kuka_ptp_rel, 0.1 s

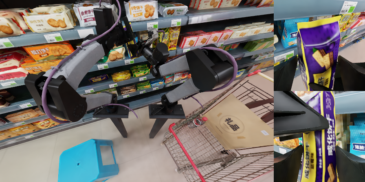R joints 28 70 23 72 -17 19, 295 46 182, 63 67 39, 77 -61 -19, 56. L joints -14 50 52 -10 6 -25, 311 68 216, 93 -34 -14, -25 -87 43, 73. Camera -259 8 441, 61 2 -79, 1 -100 -1

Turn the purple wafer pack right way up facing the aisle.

R: GRIP(48.8)
L: GRIP(66.6)
